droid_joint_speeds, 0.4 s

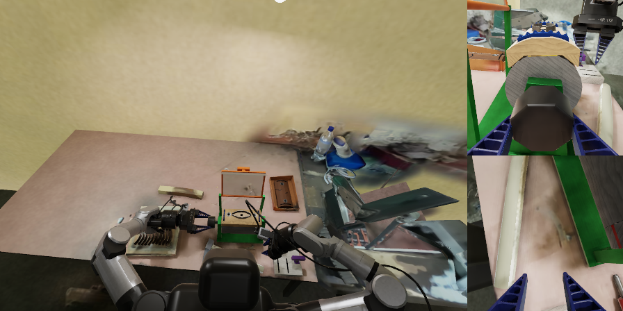R joints 63 -115 -83 -130 54 -58 57, 288 -178 94, 10 50 -86, 97 -25 -3, 36. L joints 93 152 69 -78 33 -71 37, 405 73 106, 0 -100 0, -100 0 10, 54. Camera -91 -22 1077, 70 -1 -71, 2 -100 3

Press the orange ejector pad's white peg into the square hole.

[0.06, 0.13, 0.03, 0.34, -0.19, -0.32, -0.69, 0.65, 0.00, 0.00, 0.00, 0.00, 0.00, 0.00, 0.00, 0.71]
